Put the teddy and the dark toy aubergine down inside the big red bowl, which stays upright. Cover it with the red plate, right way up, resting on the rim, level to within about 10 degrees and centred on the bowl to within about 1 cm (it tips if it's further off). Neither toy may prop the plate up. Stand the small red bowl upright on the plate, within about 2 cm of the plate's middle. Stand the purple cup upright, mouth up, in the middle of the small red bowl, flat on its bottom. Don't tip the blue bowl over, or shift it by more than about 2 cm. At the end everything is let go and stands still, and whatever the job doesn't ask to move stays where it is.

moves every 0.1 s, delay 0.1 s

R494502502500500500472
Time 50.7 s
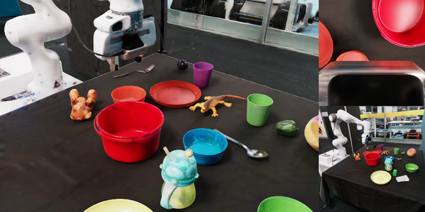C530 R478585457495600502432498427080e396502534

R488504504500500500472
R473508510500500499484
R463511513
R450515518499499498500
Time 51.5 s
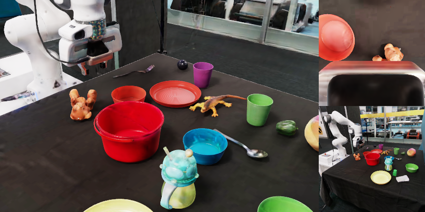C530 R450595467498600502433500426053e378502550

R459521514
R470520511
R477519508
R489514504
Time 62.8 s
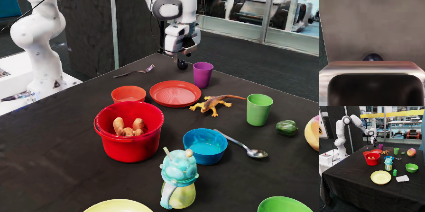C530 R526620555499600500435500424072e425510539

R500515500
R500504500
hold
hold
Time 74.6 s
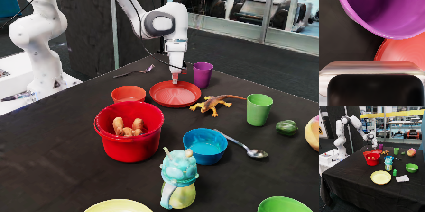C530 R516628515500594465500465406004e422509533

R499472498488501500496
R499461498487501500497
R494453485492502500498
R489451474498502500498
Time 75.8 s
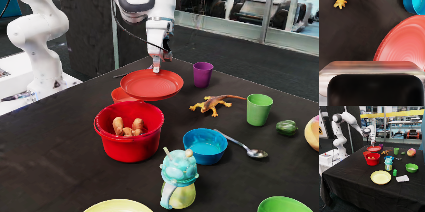C530 R500598474493588452489452413003e403503535

R479496446
R481498450500502500498
R487500462
R489501469
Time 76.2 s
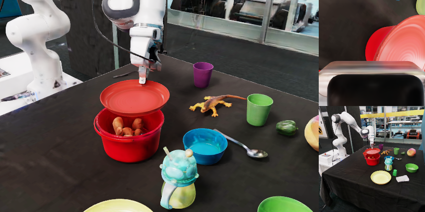C530 R489597449491588453484452414003e403503530

R494503481
R496504488
R500502496
hold
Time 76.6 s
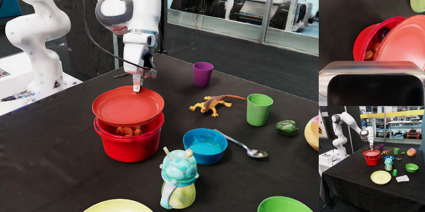C530 R486599442491588453484452414003e405504528

R500498499
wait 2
R500504500
R501510501499500501498
R501514501
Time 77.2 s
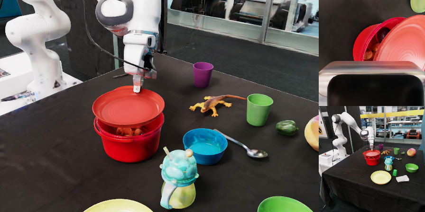C530 R486599442491588453484452414003e405504527

R502515500499500501498
R501510499
R501507499
R501503500
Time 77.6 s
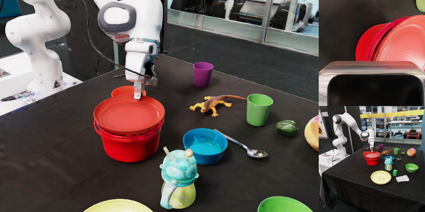C530 R487605442489587452485451414003e407505525

hold
hold
hold
R500500500500500500524
R500500500500500500524
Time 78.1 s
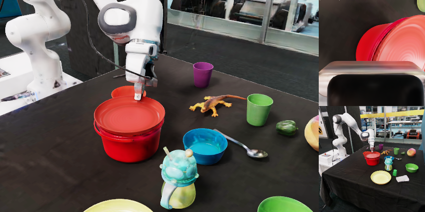C530 R487605442490587452485451414006e408505525

R500500500500500500517
hold
hold
hold
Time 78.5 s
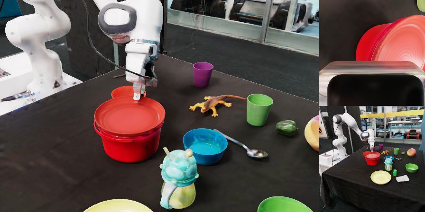C530 R487605442490587452485451414025e408505525

hold
R501494504
R501487507
R501475510
R499468511
R497476523503500500500
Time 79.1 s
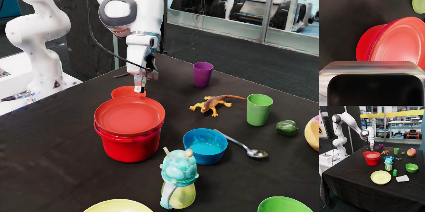C530 R487598444490587451485450415025e405504528

R494489534506500500500
R491507551509500499500
R489513558510500498500
R488520563511500497500
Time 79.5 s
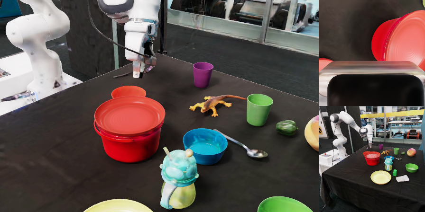C530 R485596459491591459484458411025e397502535

R489522562512500497500
R490523554511500497500
R491522549509500498500
R492519538505500498500
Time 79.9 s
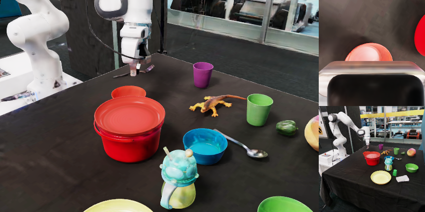C530 R481605483494596473483472405025e390501541

R494517530
R497513516
R498511508
R499505501
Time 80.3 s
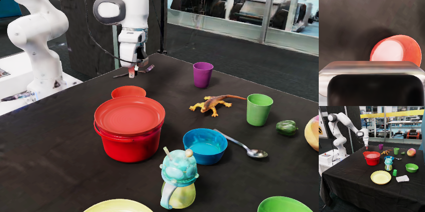C530 R479611494495597476483475405025e388501543

R500502500
hold
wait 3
R499508498501500500509
R499516496501500500508
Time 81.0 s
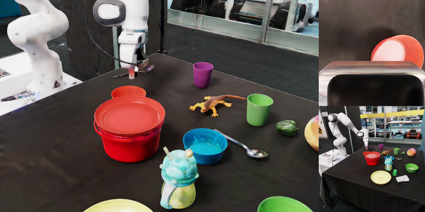C530 R479612494495597476483475405027e389501542

R499525494
R500526493
R500520495
R500513497
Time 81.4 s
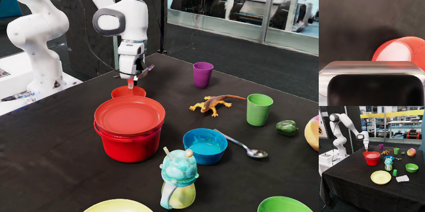C530 R478621492495597477483476404033e395501539

R500505498
hold
hold
hold
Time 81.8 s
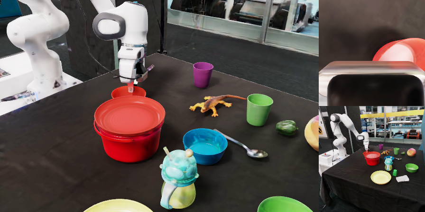C530 R478623491495597477483476404033e397501538

hold
R500500500500500500467
R500500500500500500467
R500500500500500500481
hold
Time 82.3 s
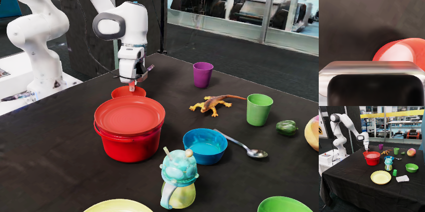C530 R478623491496597476483476404003e397501538

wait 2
R500495501
R500489500
R500474500
R500462500
R500450493
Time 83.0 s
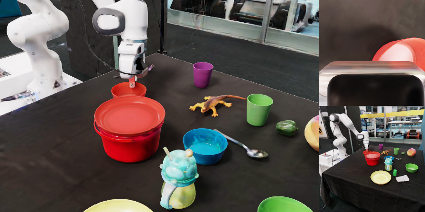C530 R479617491496597476482476405002e393501540

R501445486
R503448468
R505455459
R506472446
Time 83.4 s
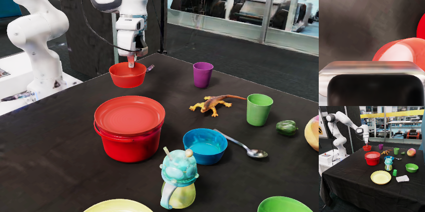C530 R480596482496597476482475405002e385501543

R508482441
R509493438
R509495438
R508498444
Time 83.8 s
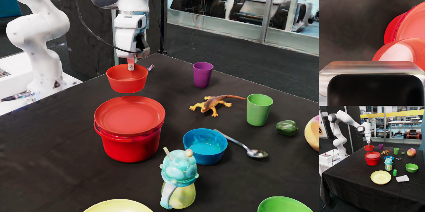C530 R482590457495597476482476405002e393501536

R508499450
R507501461
R506502468
R504504482
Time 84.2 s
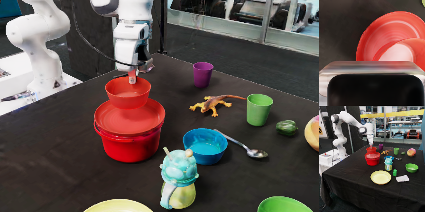C530 R484591438495597476482476405002e403504527

R503505490
R502503498
hold
R500497500
